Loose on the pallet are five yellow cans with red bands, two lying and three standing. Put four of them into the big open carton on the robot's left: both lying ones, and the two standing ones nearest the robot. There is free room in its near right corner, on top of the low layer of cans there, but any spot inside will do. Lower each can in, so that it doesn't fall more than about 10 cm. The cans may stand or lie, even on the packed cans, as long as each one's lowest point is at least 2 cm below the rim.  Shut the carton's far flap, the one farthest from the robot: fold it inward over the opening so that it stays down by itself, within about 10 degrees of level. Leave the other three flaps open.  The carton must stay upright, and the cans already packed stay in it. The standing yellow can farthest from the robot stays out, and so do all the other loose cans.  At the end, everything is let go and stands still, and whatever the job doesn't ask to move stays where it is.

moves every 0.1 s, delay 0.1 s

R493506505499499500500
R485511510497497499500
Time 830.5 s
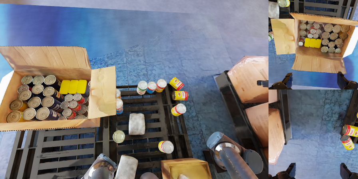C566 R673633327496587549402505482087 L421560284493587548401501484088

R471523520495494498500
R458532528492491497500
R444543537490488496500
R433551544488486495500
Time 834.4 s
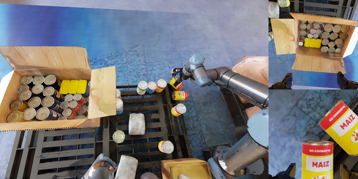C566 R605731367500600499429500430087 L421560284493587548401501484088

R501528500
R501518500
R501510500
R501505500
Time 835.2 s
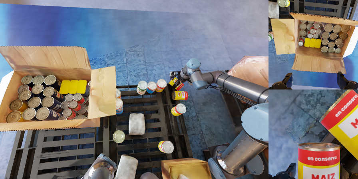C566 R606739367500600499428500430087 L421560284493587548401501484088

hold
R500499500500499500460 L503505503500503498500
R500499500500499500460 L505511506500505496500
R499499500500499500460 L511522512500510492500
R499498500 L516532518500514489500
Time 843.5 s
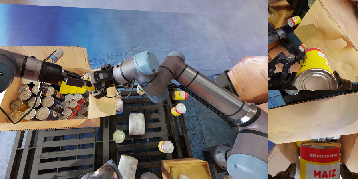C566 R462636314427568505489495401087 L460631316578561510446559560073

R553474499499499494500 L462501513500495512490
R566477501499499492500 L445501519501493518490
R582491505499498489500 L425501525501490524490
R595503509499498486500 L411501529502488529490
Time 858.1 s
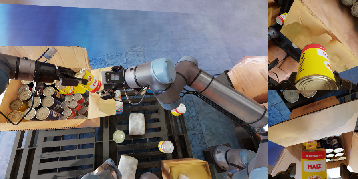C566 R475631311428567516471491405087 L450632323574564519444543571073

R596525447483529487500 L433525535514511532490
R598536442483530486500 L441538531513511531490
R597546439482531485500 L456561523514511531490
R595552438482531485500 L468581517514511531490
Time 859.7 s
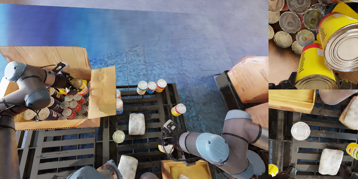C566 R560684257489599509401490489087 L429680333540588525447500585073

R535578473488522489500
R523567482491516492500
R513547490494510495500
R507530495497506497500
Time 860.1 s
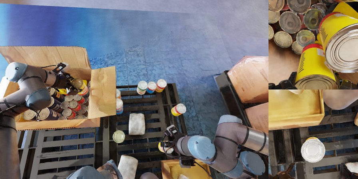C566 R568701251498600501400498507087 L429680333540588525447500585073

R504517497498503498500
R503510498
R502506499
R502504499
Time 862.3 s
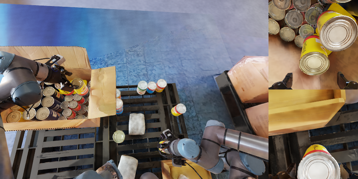C566 R569724248500600499400500509087 L429663333540588525447500585087

R500504500 L500483499
L500490499
L500495500
L500497500
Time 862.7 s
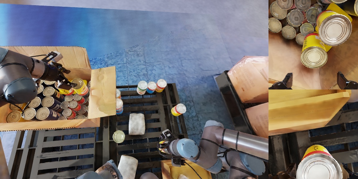C566 R569726248500600499400500509087 L429659333540588525447500585087

hold
hold
hold
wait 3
R500499500500500500460 L503495495496499495500
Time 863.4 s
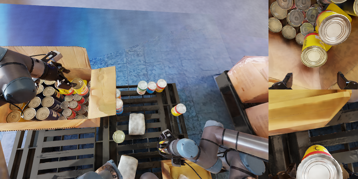C566 R569726248500600499400500509087 L429659333540588525447500585087

R500499500500500500460 L505489491492498489500
R500499500500500500460 L509481485487496482500
L511476480483495477500
R499490501500500500460 L514470476480494473500
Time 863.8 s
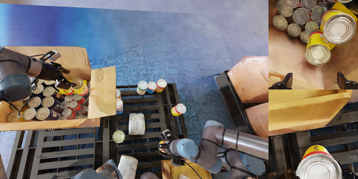C566 R570725247500600499400501509073 L430655330548585520446512583087

R500478500500500500460 L515466473477493470500
R499456501501500504460 L516463472476492469500
R498437501502500508490 L516462472475492468500
R496416502503501516490 L516461472475492467500
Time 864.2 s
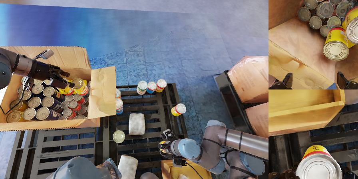C566 R570719247499600499400499509073 L434647324568573508447540575087

R493401503504501523490 L516461472475492467500
R489391506505502529490 L515460473475492467500
R485385508505502532490 L515460473475492467500
R478384512506502534490 L515460473475492467500
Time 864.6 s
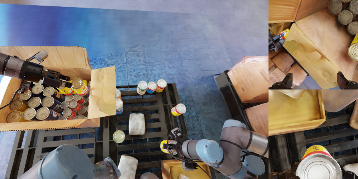C566 R567695248480598502403480510073 L438638317585553500458567561087

R472383515506501535490 L515460473475492467500
R462386520506501535490 L514461474476492468500
R455388524507501535490 L513462475477492469500
R444395530507502535490 L511468480480493474500
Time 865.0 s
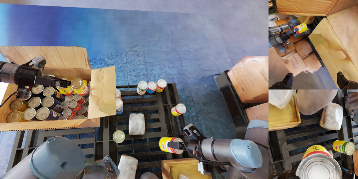C566 R560668252453588507413452510073 L442628310596527498476587543087

R436402535507502535490 L508474484483494477500
R426413541506502535490 L505483489488496484500
R418423545506502535490 L503490494492498490500
R410437549506501535490 L501496497495499494500
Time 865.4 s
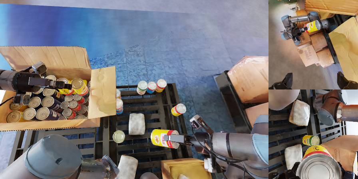C566 R543645260429570512431429509073 L444622306599510500490595531087

R405448552506501535490 L500499499497499497500
R400461555506501536490
R398470556506502536490
R397478557506502536490
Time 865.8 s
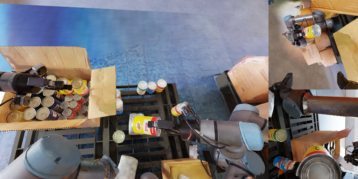C566 R520632273412546515455411506073 L445622306600508501492596529087

R396483556506502535490
R396486556506501535490
R397488555506501535490
R404491552506501533490
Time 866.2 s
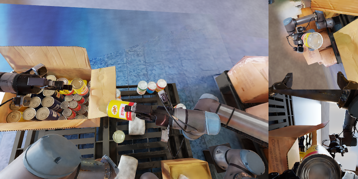C566 R494627287403518518483402503073 L444622306600507501493596528087

R412492548505501530490
R429495538504501525490
R444497530503501520490
R463499520502501513490
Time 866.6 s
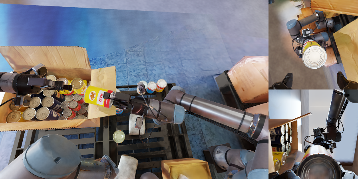C566 R473625297402493519507400499073 L444622306600507501493596528087

R478500512502501508490
R488500506501500504490
R495500503
R498500502
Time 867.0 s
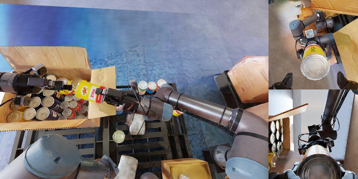C566 R468625300403487520513401498073 L444622306600507501493596528087

R499500501
hold
hold
hold
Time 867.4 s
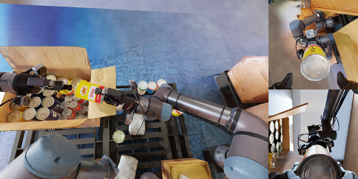C566 R468625300403486519513401498073 L444622306600508501493596528087

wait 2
L509501499
L517502498
L526504496500501500500
L533505495
L536506493
L537506493
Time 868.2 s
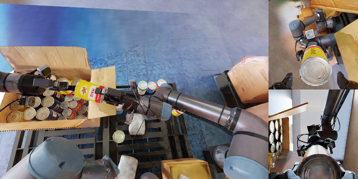C566 R468625300403487519513401498073 L451623305600508500493596528087

L534505493
L530504493
L522503495
L514502496
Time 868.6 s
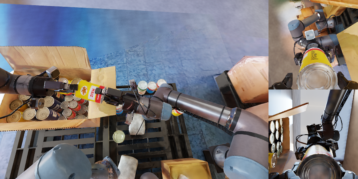C566 R468625300403487520513401498073 L459624303600508500493596528087

L508502498
L504501499
L502501500
hold
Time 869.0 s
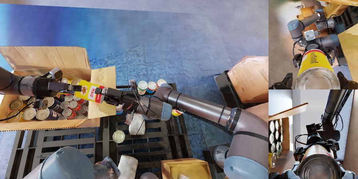C566 R468625300403487520513401498073 L461624303600508500493596528087

hold
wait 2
L500500500500500500460
L499500500500500500460
L499499500500500500460
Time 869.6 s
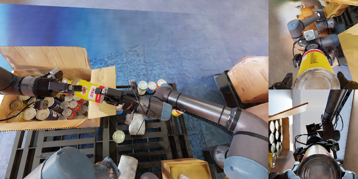C566 R468625300403487520513401498073 L461625303600508500493596528087

hold
L500499499500500500460
L500499499500500500460
L500499499500500500460
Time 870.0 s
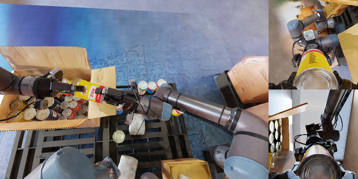C566 R468625300403486520514401498073 L461625303600508500493596528073

L500499499500500500460
hold
hold
R500502500500500500514 L500500500
R500502500500500500514
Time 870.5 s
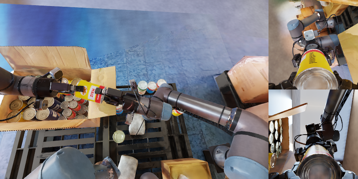C566 R468624300403486519514401498073 L461625303600508500493596528073

R510504498500500500514 L499500500
R519505496500500500514
R540509492499500496513 L489502504502500508490
R558509488499500492500 L478505507504499517490
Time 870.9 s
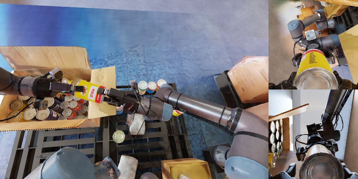C566 R470626299403487520513401498087 L460624303600508500493596528073

R578516486497500483500 L462509512506498529490
R594522486496499475500 L448511515508497539490
R604530489495499469500 L438513518509497546490
R610536491494498465500 L431513521509496550490
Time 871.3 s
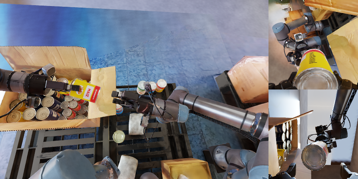C566 R489629297402502520498400500087 L451627305595532502469589533073

R612542495493498463500 L428516522510496553490
R613546498493498463500 L427518522510496554490
R613550502493498462500 L431527521511495554490
R612553505493497462500 L435535520511496554490
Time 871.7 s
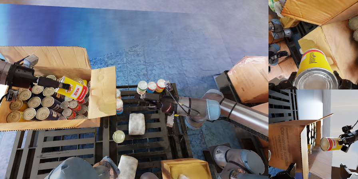C566 R516639298407533518467406504087 L434631309572570507433565537073

R611555508493497462500 L446546517511496554490
R610556511492497462500 L455555515511496554490
R609557513492497462500 L468563511510496548490
R608558515492498462500 L479569508509496542490
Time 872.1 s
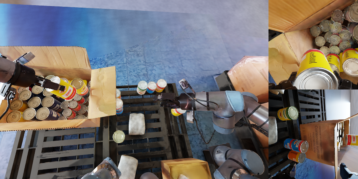C566 R542652302423562514438422507087 L422643312534593515411526538073

R607561517493498462500 L488579505507497530490
R605561518493498462500 L494587503505498519490
R602564518493497462500 L497582502503499511490
R600567518493497461500 L499575501502499505490
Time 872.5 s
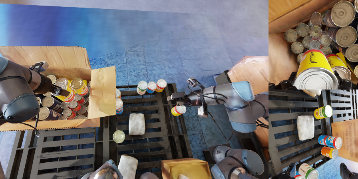C566 R568667307447584509417446510087 L419662314510597520407502537073

R594574518493497461500 L500561500
R589580517493498461500 L500550500
R573582515493498464500 L500535501
R559584511494498466500 L500523501
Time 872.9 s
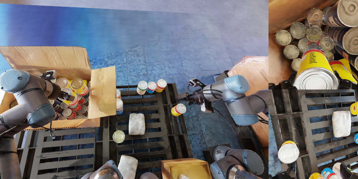C566 R590685312476597504403476510087 L419676313508597521407500537073

R540574507495498474500 L500513501
R525563503496499481500 L500507501
R514543502498499488500 L500504501
R507528501499500493500 L500503501
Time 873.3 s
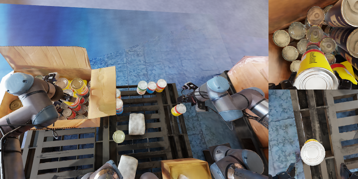C566 R599702314497600500400497509087 L419679313508597521407500537073

R504515500500500496500 L500502501
R502508500
R501504500
R500503500
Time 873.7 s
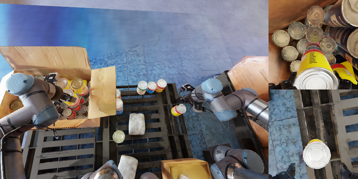C566 R600705314500600500400500509087 L419679314508597521407500536073

R500502500
hold
hold
hold
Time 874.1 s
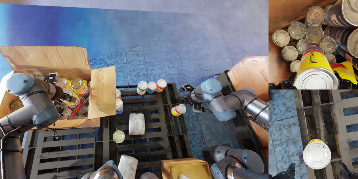C566 R600706314501600500400501509087 L419679314508597521407500537073

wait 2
R500509496 L500499500499500500515
R499518492 L500499500500500500515
R499532491 L500491500500500500515
R499542491 L500485500500500500515
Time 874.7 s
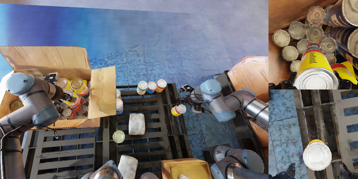C566 R600709313501600500400501509087 L419679314508597521407500537074

R499546493 L500469500500500500513
R500546495 L500456500
R500541497 L500448500
R500536498 L500444500
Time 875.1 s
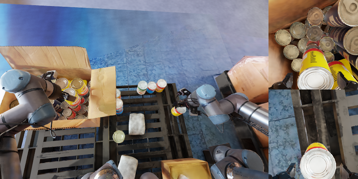C566 R600720311501600500400501509087 L419671314508598521407500537087

R500525499 L500452499
R500516499 L500460499
R499509500 L500473499
R499504500 L500484499
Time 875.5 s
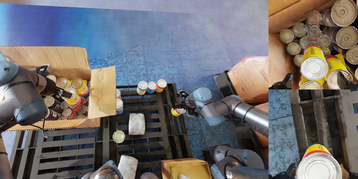C566 R600725311501600500400501509087 L419660314508598521407500537087

R499502500 L500491499
L500496500
L500498500
hold
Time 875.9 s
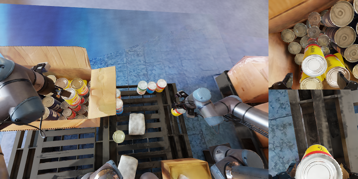C566 R600726311501600500400501509087 L419658314508598521407500537087

hold
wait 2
R500499500500500500460 L504495498498501495500
R500499500500500500460 L508489497496502489500
R500499500500500500460 L514480495494504481500
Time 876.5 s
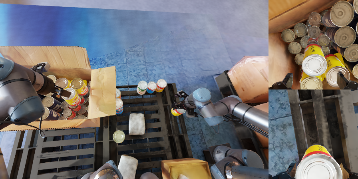C566 R600726311501600500400501509087 L419657313510597520407502537087

R500498501 L519474494491505474500
R500489501500500500460 L523467493490506469500
R500479501500500500460 L526463492489506465500
R499457501501500504460 L527460491488506463500
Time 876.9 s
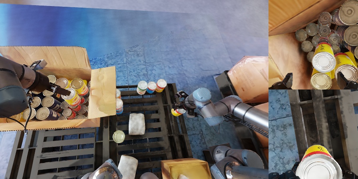C566 R600725311501600500400501509073 L424651312532594512412525540087

R498438501501500508490 L527459491488506462500
R490417501503501517490 L527458491488506462500
R483401500504501524490 L527457491488507462500
R468394499505501530490 L527457491488507462500
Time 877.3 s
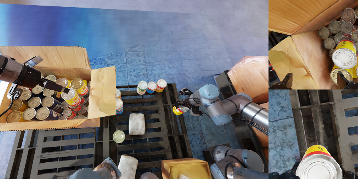C566 R598709311492600501401492510073 L431641310560580501427555541087

R457391498506502533490 L527457491488507462500
R442395497506502535490 L526457492488506462500
R431399496507502536490 L526456492488506462500
R420407495507502536490 L525457492488506463500
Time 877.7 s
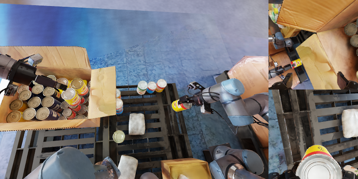C566 R587684310465593505407464510073 L438631307582556490451578538087

R412413495507502536490 L524459493488506465500
R403421494507501537490 L519466494490505470500
R398427493506501537490 L515472496492504475500
R393434492506501537490 L510482498494503483500
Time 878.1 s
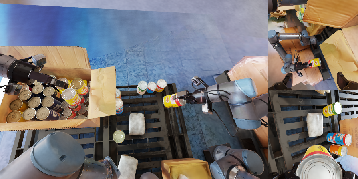C566 R565663309438578511423437509073 L443621305594530482477592532087

R391440491506501536490 L506489499496502489500
R388445491506501536490 L503495500498501494500
R386450490506501536490 L501498501499500497500
R385454489506501537490
